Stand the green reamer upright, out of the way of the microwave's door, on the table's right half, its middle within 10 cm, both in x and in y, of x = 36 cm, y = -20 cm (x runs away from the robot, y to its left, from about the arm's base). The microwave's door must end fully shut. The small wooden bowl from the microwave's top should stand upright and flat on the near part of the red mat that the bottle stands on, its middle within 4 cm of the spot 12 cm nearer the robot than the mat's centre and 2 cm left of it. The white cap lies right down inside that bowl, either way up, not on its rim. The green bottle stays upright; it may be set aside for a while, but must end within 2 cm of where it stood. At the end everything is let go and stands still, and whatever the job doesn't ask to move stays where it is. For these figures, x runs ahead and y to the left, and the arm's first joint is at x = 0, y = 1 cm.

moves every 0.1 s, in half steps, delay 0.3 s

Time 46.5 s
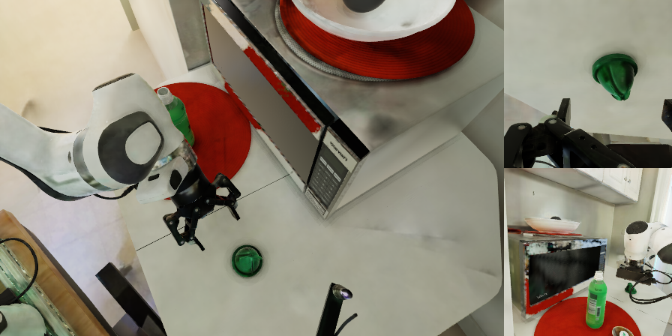C563 R484664292540581456574500568083e394521292

R503500503
R503500503
R501500504
R501500504
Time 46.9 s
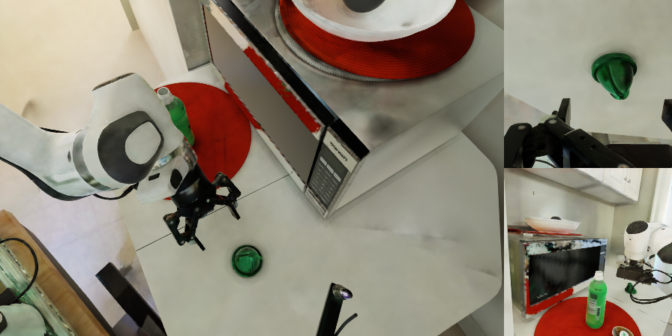C563 R484664292540581456573501568083e394521292

hold
hold
hold
hold
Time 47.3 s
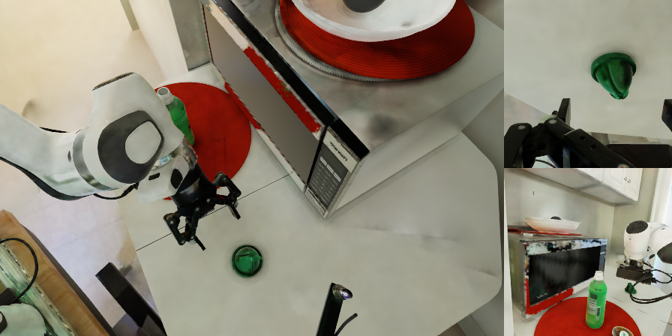C563 R484664293540581456573501568083e394521292

hold
hold
hold
hold
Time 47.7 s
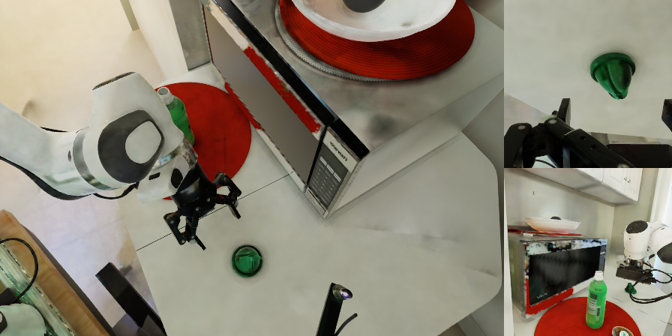C563 R485664293540581456573500568083e394521292

hold
hold
hold
hold
